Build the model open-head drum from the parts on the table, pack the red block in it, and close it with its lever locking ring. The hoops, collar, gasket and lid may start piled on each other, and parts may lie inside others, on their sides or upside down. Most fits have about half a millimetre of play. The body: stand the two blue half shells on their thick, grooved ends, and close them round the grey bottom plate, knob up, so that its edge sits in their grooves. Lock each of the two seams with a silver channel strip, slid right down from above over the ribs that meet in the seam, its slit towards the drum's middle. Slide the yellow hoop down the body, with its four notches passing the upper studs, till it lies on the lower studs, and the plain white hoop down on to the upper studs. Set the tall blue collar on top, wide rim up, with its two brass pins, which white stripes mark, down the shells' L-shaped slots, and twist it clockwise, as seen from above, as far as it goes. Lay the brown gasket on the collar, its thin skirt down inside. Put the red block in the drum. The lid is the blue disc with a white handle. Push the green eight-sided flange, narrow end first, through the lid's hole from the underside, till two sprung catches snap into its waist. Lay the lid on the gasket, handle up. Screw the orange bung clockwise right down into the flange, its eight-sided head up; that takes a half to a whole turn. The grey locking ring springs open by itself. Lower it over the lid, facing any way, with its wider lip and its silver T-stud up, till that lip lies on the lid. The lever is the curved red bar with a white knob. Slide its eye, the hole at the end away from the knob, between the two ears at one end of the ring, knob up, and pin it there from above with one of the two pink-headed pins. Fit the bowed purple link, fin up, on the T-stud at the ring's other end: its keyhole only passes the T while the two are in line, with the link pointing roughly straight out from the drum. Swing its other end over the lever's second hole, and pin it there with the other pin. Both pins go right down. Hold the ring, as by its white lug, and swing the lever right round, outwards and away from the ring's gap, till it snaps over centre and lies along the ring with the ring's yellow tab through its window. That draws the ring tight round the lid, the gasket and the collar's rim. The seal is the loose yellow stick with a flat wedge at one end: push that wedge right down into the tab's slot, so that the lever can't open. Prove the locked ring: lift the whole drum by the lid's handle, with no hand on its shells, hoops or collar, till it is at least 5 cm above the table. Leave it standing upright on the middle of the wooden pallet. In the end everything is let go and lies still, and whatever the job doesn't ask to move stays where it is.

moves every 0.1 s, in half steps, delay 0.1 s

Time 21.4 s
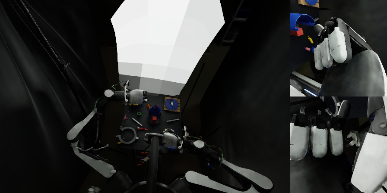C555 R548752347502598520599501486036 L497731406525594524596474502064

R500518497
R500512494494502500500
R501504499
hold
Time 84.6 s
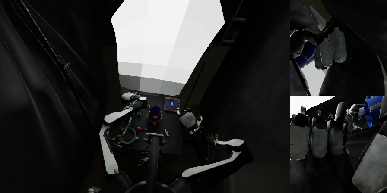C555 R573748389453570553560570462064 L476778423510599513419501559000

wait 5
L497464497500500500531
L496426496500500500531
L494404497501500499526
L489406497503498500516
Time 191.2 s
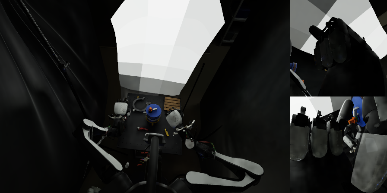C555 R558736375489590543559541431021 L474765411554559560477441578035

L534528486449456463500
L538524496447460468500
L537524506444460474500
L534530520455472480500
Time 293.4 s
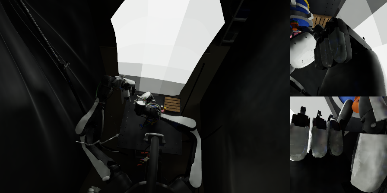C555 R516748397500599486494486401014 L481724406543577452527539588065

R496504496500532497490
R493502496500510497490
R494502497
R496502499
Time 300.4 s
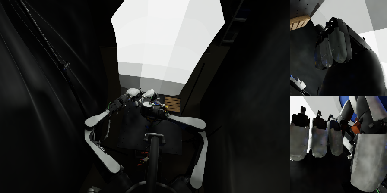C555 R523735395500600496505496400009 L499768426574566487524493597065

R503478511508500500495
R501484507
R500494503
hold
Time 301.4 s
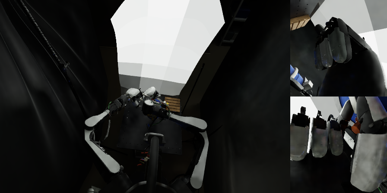C555 R526732400501600498508498400009 L499768426574566487524493597065

R567494552497504500495
R562496549
R559496549497500503495
R553496546
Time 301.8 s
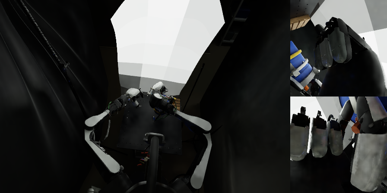C555 R539732409503600496506496400009 L499768426574566487524493597065

R558494547499500504495
R562494549
R559494546500500506495
R560494544503502506495
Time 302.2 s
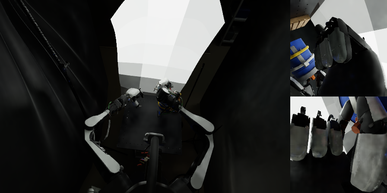C555 R549731418502600495508495400009 L499768426574566487524493597065

R563494544503502506495
R559494543
R555514539503502506495
R546532533503504506495
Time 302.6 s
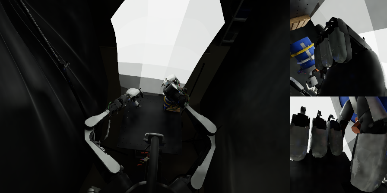C555 R561730425501600496506496400009 L499768426574566487524493597065

R538540527
R520544514
R503540506
R491536503
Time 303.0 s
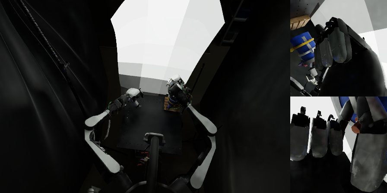C555 R569736429500600497503497400009 L499768426574566487524493597065

R489526503
R491520503
R494518503
R494518503
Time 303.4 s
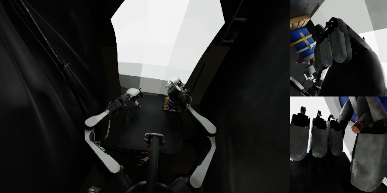C555 R568741429499600497504497400009 L499768426574566487524493597065

R493518501
R494512503
R494512503
R494514503
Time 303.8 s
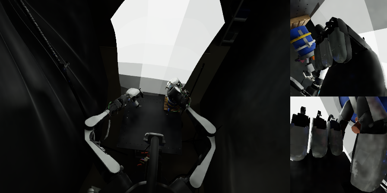C555 R568744429499600497504497400009 L499768426574566487524493597065

R496512501
R497506500
R497502503
R494500503
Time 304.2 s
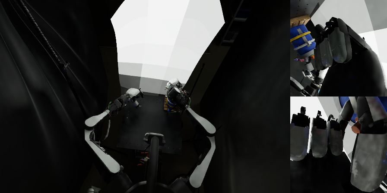C555 R567745429499600497504497400009 L499768426574566487524493597065

R496500501
R496500501
hold
hold
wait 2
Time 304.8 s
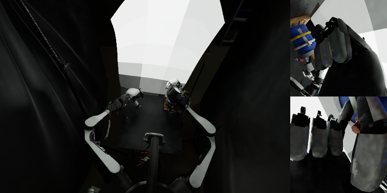C555 R567745429499600497505497400009 L499768426574566487524493597065

R500506503499498499495
R500512506499496499495
R500512503
R503514500
R501516499
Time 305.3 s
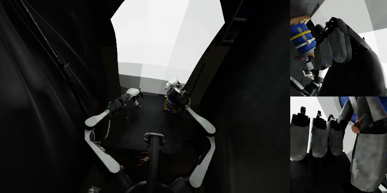C555 R567747430500600497507497400009 L499768426574566487524493597065

R503514500
R501512499
R500510497
R500510497
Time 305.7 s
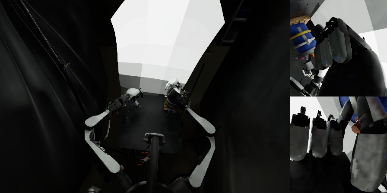C555 R567747430500600498507498400009 L499768426574566487524493597065

R503510497
R501510496
R500510497
R500510497
R500508497
R501506499
hold
R501502499500500500519
R501500499500500500519
R499500499500500500514
R500502497499502499508
R500502497499502499506
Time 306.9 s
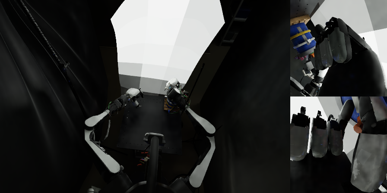C555 R567747431500600498508498400015 L499768426574566487524493597065

R500502497499500499506
R499500499500500500505
R499500499499500501505
hold
hold
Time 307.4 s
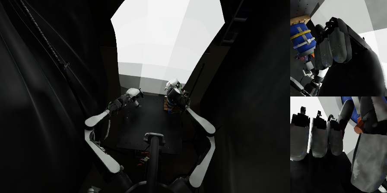C555 R567747431501600498508498400017 L499768426574566487524493597065

hold
hold
R499476501
R497450503
R502430479501498501500
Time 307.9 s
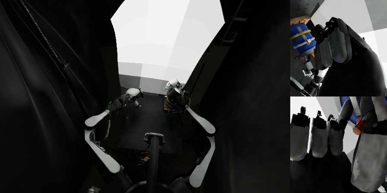C555 R568746430502600496507496400017 L499768426574566487524493597065

R503418455503494503500
R490440415501492504500
R483462388501494504500
R479482381501498501500
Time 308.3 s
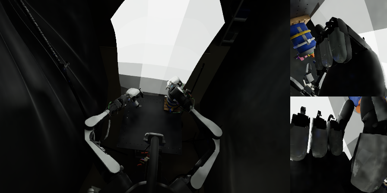C555 R565732421499600498511498401017 L499768426574566487524493597065

R479492384501502499500
R497502411
R508510434499502496500
R512508466
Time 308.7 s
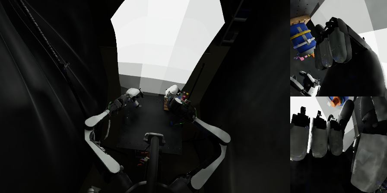C555 R561732401499600498510498401017 L499768426574566487524493597065

R511504486
R504500499
hold
hold
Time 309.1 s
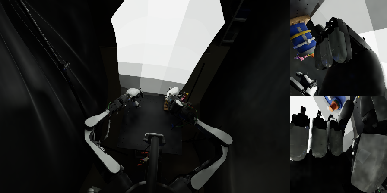C555 R563732398500600497508497400017 L499768426574566487524493597065

hold
hold
hold
hold
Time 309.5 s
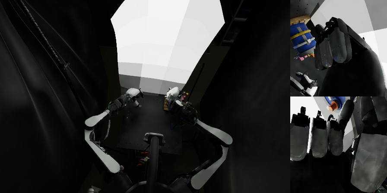C555 R563732398500600497509498400017 L499768426574566487524493597065

hold
hold
hold
hold
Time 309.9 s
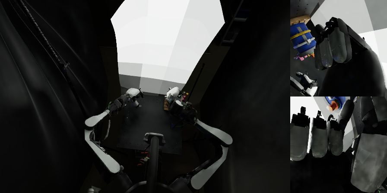C555 R563732398500600498509498400017 L499768426574566487524493597065

hold
hold
hold
